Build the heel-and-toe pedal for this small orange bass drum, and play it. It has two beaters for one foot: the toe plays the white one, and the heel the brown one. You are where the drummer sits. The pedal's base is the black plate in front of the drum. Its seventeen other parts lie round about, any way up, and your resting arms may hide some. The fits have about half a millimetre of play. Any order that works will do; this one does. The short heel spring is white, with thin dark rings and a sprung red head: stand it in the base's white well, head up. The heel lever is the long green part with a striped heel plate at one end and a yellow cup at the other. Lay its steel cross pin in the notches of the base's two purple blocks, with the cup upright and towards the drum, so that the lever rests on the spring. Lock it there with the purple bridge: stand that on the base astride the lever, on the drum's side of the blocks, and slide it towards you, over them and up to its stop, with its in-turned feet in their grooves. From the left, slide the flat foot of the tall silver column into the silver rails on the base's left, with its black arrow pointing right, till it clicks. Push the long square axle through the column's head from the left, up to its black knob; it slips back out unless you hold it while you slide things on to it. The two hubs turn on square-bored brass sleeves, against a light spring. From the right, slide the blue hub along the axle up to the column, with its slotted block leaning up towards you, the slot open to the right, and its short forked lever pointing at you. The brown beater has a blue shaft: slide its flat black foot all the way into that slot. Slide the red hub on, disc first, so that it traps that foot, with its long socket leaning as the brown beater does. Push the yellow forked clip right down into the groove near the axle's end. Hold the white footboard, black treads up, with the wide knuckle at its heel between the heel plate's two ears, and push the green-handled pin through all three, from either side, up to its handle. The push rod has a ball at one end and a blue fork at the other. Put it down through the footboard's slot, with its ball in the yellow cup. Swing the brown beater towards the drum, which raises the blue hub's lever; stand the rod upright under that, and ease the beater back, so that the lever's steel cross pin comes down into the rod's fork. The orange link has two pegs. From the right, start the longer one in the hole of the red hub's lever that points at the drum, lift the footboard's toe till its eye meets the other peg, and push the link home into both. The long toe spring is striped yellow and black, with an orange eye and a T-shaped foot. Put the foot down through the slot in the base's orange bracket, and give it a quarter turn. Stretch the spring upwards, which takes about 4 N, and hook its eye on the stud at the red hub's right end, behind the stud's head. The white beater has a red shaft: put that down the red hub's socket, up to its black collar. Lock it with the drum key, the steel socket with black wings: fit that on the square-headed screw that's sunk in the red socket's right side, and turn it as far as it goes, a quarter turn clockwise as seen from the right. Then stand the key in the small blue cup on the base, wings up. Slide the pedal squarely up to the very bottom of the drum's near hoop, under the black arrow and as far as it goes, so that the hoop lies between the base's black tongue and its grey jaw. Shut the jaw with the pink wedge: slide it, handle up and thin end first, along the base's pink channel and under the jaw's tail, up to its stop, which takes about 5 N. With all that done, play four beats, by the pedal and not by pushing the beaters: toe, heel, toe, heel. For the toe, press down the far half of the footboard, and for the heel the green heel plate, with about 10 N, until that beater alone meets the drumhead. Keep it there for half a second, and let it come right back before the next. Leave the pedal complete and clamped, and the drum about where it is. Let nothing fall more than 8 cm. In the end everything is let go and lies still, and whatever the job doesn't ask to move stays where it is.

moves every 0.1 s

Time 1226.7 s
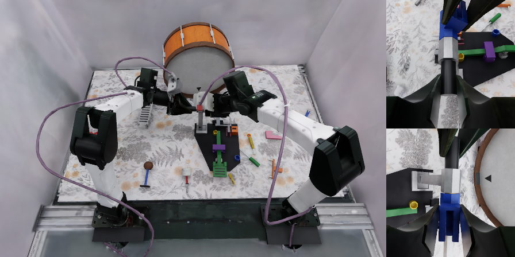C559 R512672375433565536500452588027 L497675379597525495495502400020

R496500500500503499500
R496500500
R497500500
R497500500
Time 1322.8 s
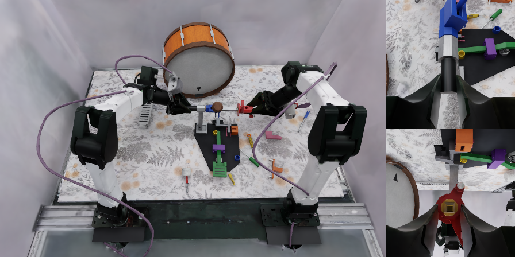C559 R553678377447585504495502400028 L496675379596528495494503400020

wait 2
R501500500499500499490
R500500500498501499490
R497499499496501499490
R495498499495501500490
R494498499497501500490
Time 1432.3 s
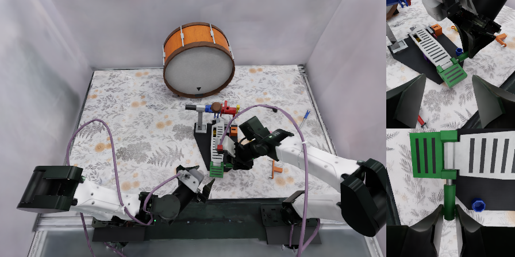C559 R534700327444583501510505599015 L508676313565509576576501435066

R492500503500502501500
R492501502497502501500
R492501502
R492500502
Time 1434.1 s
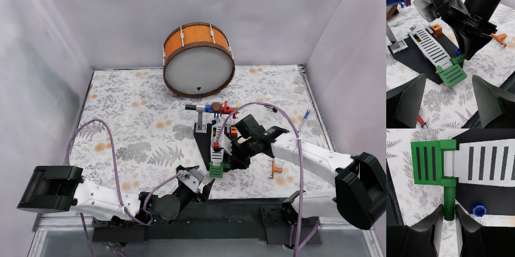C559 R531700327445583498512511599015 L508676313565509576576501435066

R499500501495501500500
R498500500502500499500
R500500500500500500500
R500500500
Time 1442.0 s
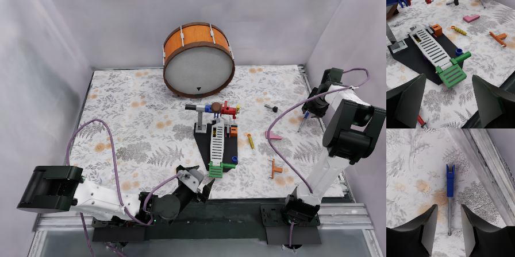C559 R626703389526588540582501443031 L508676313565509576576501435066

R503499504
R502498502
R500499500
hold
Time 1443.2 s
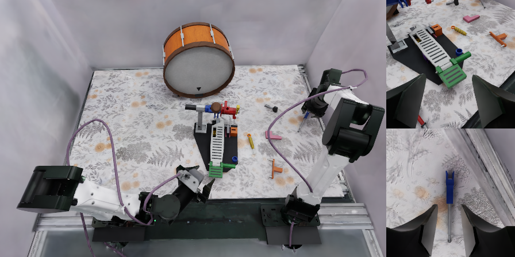C559 R627705391527587540582501443031 L508676313565509576576501435066

R503505505
R503506505
R503507505
R503507505
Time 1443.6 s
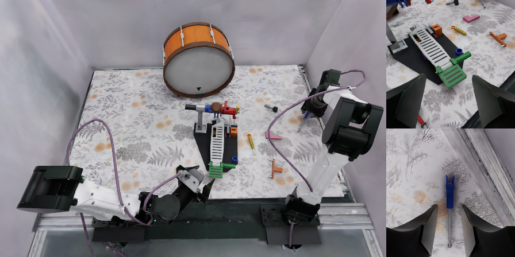C559 R628707392527587540582501443031 L508676313565509576576501435066

R504507505
R504507505501500500500
R503506505
R503507505
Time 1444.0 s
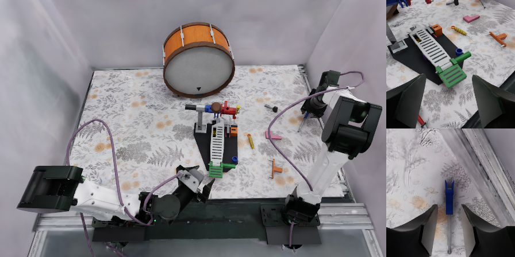C559 R629709393528587541582501442031 L508676313565509576576501435066

R503508505
R503507505
R503505504
R502503504
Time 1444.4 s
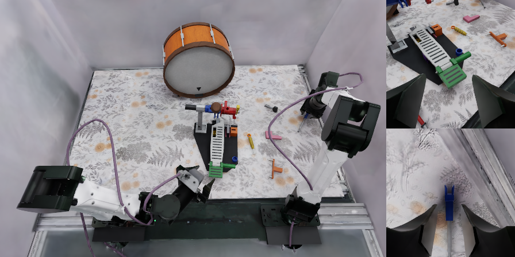C559 R629711394528587540582501442032 L508676313565509576576501435066

R502502503
R501501503
R501501502
hold
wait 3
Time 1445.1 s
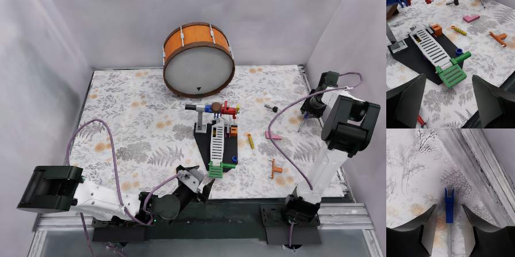C559 R630711394528587541582501442032 L508676313565509576576501435066

hold
R499500500500500500469
R499500500500500500469
R499500500500500500481
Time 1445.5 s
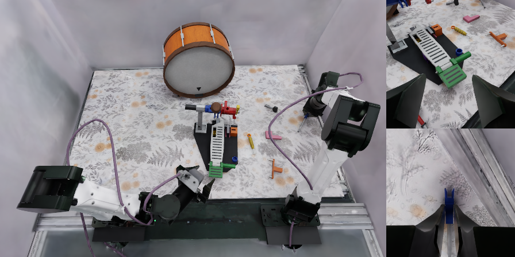C559 R630712394528587541582501442011 L508676313565509576576501435066

R499500500500500500491
R499500500500500500491
R499500500500500500491
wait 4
R500496500
R500491500
R500481500
R500472499
R499470497
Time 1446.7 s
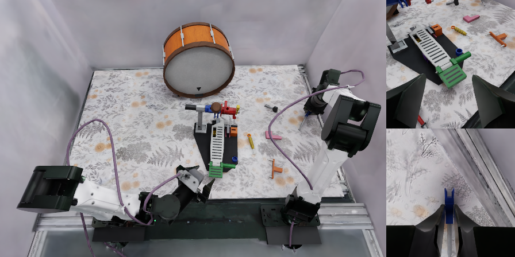C559 R630709396528587541582501442011 L508676313565509576576501435066

R498471495
R497476493
R497479493
R498480495
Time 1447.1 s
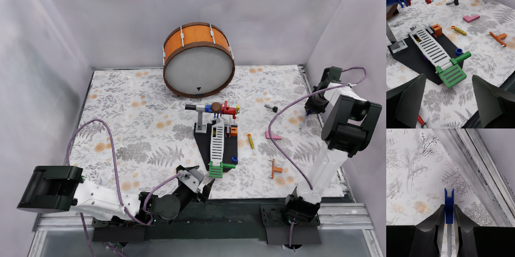C559 R630707395527588539582501442011 L508676313565509576576501435066

R498480496
R499479497
R499479498
R500481499
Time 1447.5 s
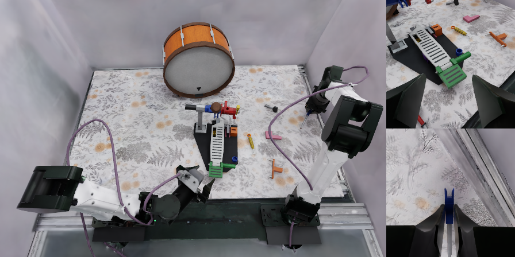C559 R630704394527588540582501442011 L508676313565509576576501435066

R500487500
R500496500
R499504498
R499506498
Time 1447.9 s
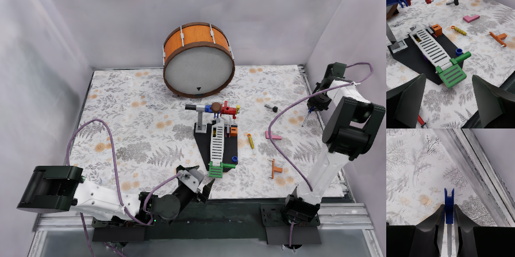C559 R630701395528586542582501442011 L508676313565509576576501435066

R500506499
R500505499
R500505499
R500505500
R500505499
R500505500
R500505499
R500505500
R500505500
R500505500
R500504500
R500504499
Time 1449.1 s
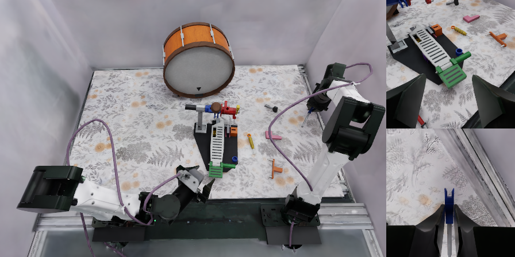C559 R630701394528587541582501442011 L508676313565509576576501435066

R500502500
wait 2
R492496502501498500491 L503500503498502498500
R485492505503497500491 L507499506497504496500
R473485507505494500491 L513498509495508493460
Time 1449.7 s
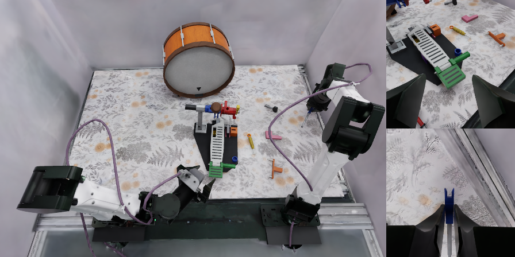C559 R629702395528587541582501443011 L509676314566509574575500433060

R461478509508490499491 L517497513492510491460
R456470510511489499491 L521496511491512489468
R455458512514488499491 L523493509490514487494
R456452514517488499491 L524490507490515486500
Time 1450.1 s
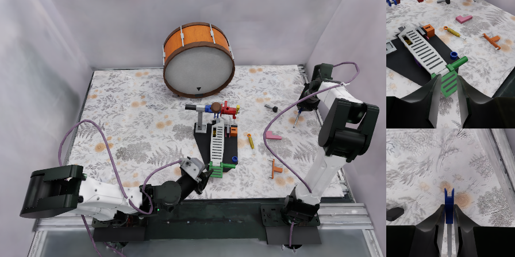C559 R619701395524586545587502450011 L512678319571511570571492430022

R456453513517488500491 L524485508490516484500
R453459508516487501491 L523481508491516483500
R452462506515487501491 L523478507491517483500
R451463504515487501491 L522474507492518482500
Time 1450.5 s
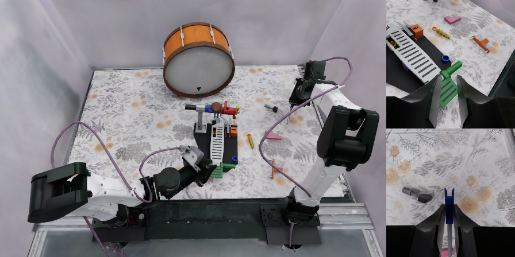C559 R605691397519580558592507461010 L516679324580511560560477424022

R451462502516487502491 L519472507492518482500
R451460501517487502491 L515471507493519483500
R451460499517486503491 L512471506493519483500
R465467501514490502491 L511473502496515486500
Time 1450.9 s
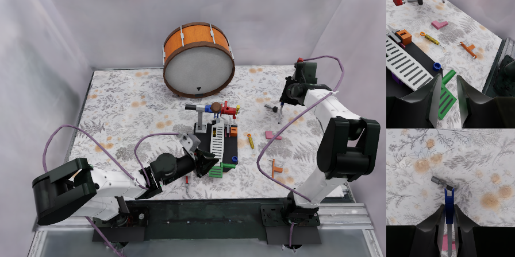C559 R592684396511573567596511473010 L517676328587507549548464420022

R465468499513489503491 L508474501496516487500
R463470496513489503491 L505474501496517488500
R455469491514487503491 L500473507496517487500
R449465488515485504491 L496474507496518488500
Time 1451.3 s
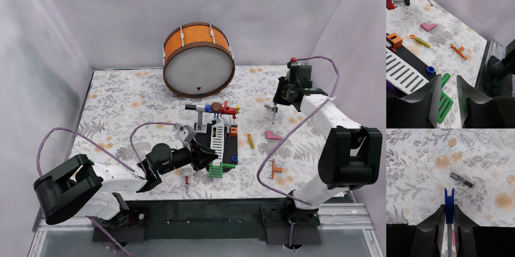C559 R582680394503568573598513483010 L517674331592504538536455418022

R449461488517485504491 L494476503496519488500
R452462488517485504491 L492476501497520489500
R454465485516485505491 L493477498499518491500
R454467482516485505491 L495478496500515492500
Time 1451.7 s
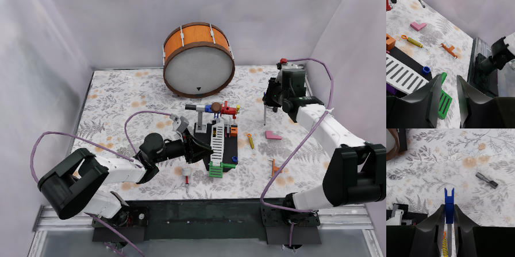C559 R569673389491559580599517498010 L513672333597500526522447418022

R454468480516485506491 L496480495501513493500
R455468478516484506491 L498483496502509495500
R455467477516484507491 L499486499502506496500
R457468476516484507491 L501486500503503496500
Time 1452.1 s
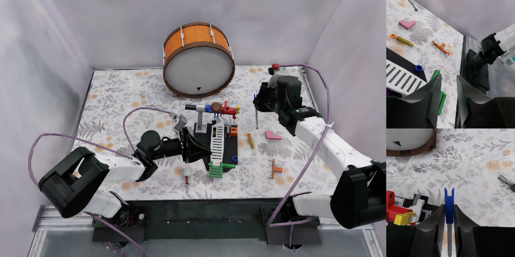C559 R557667382478550584597519514010 L512670332598498518514446417022

R458469472516484507491 L501486502503502496500
R458470470516483507491 L501486504503501496500
R461471470515484507491 L501487504503501497500
R462472468515483508491 L501489504502500497500
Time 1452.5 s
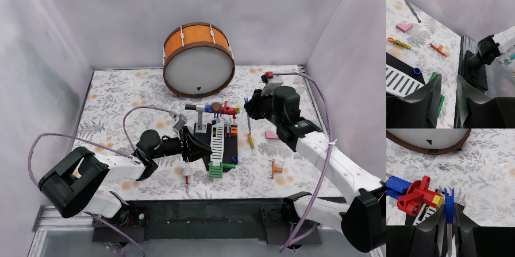C559 R547663374466541585594521527010 L513668332598496517512446416022

R463473466515483509491 L500494503
R466476466514484508491 L499498501
R465477465514484509491
R464478465515484509491
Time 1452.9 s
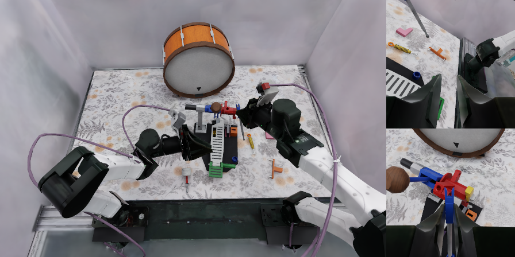C559 R537658363451528582587522545010 L513666332598494517511447416022

R466481466514484509491
R465483465513485510491
R467483468512486510491
R470484470511488510491
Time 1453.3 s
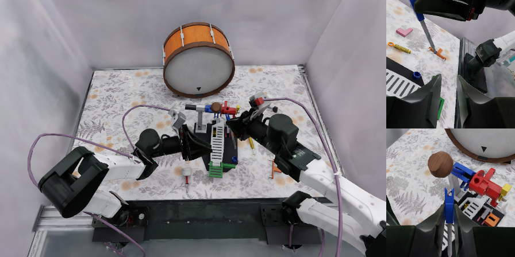C559 R526658352437519575578522559010 L513666332598493517511447416022

R478485477509491509491
R484484482508494509491
R488485485507495508491
R489486485506496508491
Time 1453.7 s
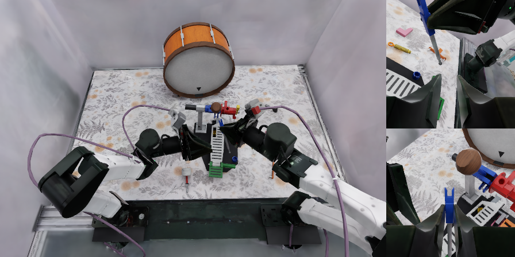C559 R521657347431512571572522566010 L513666332598494517511447416022

R490487486506496507491
R492488488505497507491
R493489490505498506491
R496489493504499506491
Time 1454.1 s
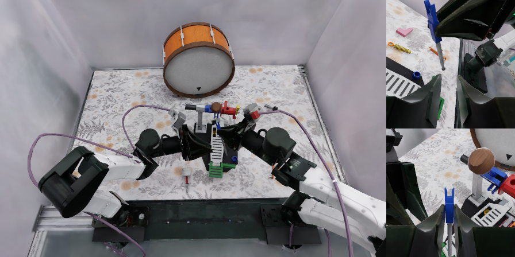C559 R519657344428509569569522569010 L513666332598494517511447416022

R496489492504498505491
R496490491504498506491
R495490490504498506491
R496491491503498505491
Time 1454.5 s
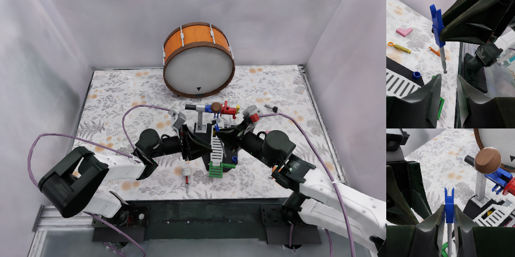C559 R517656342427507568568522570010 L513666332598494517511447416022

R498490495503499505491
R499490497503499505491
R499490497503499504491
R500491497502499504491
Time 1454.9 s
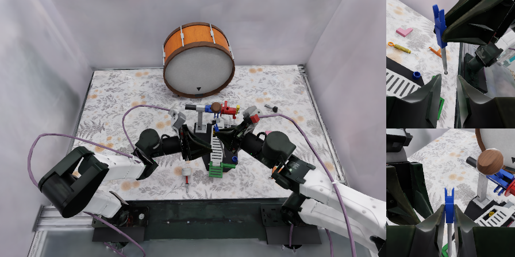C559 R517656342427506568567523571010 L513666332598494517511447416022

R500492497502499503491
R499495498
R499498498
R499501499
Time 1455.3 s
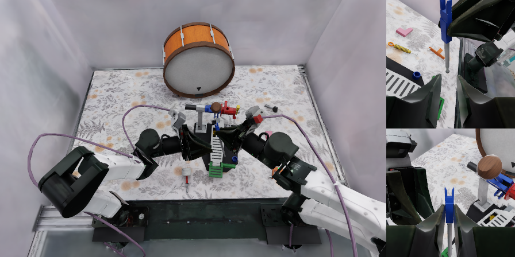C559 R517653341427502568566523571010 L513666332598494517511447416022

R499502499
R499502499
R499502499
R499502499
R499502499
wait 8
L502499500
L503499499500501500500
L506499500
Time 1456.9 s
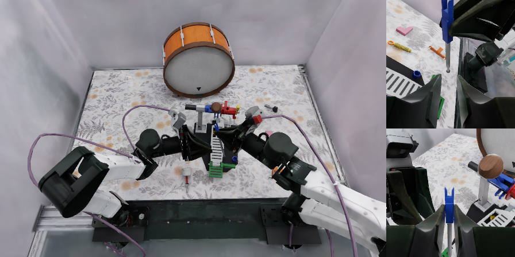C559 R517654341426502568566523571010 L513667332598494517511447416022

L509497500
L510496501
L512492502
L513488504503500498500
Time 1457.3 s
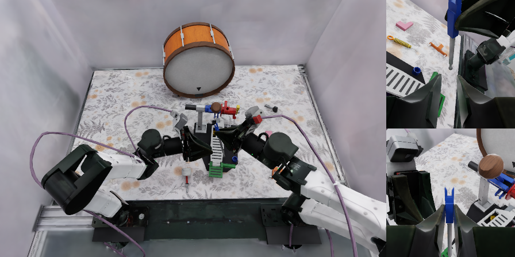C559 R517654341426502568566523571010 L513670332599497516512445418022

L514486505503499498500
L514485505504499498500
L515486506504499498500
L514486506504499498500
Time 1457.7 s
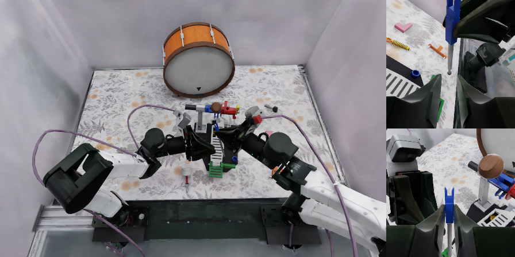C559 R517654341426502568566523571010 L516669333599497517512444418022

L514487506504498498500
L514486506504498498500
L514486506504499498500
L515486507504499498500
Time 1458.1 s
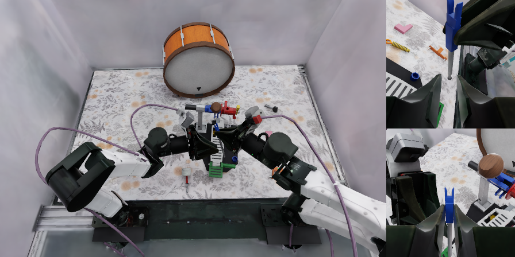C559 R517654341426503568566523571010 L518669333598497518513444418022

L515486507505499498500
L514486505505499498500
L513486505505499498500
L512486505505499498500
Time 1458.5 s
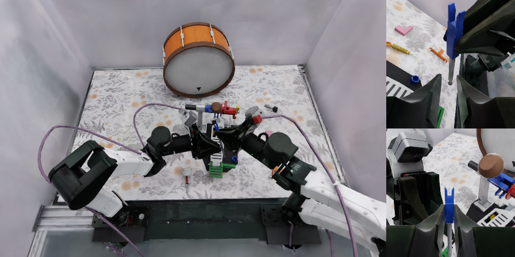C559 R517654341426503568566523571010 L520668334598498518514444418022

L510486505505499497500
L509487504504499497500
L507486503505500497500
L507485502505500497500
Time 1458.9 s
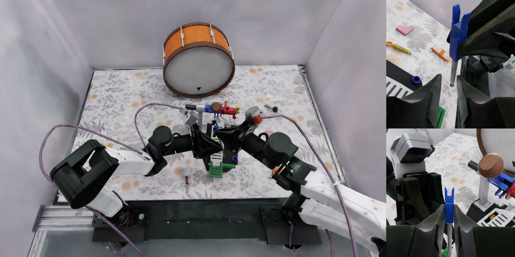C559 R517654341426503568566523571010 L521669335598498519515444418022

L507484502505500497500
L507484502505500497500
L506486502505500497500
L504490501503500498500
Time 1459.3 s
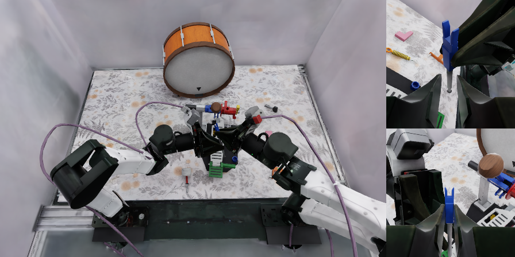C559 R517654341426503568566523571010 L523666335598496519514446417022

L501495500
L500497500
L500497500
L500497500
L500497500
L500498500
L500498500
hold
L500498500
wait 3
L500499500501500500478
